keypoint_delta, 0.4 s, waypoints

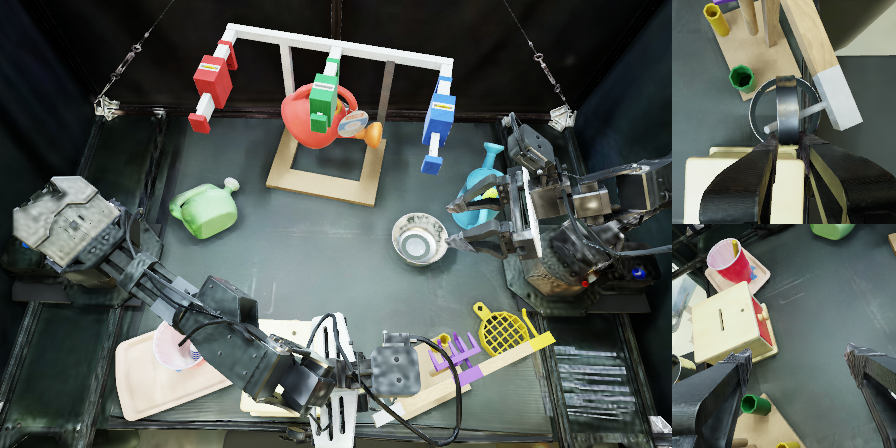R 178 522 266, -86 51 5, 26 33 91, 62. L 48 595 55, 51 86 0, 6 -3 -100, 13. Camera 840, 2 89 45, 100 -2 0

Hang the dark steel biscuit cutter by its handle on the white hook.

R500500500 L501514495494504509495503496
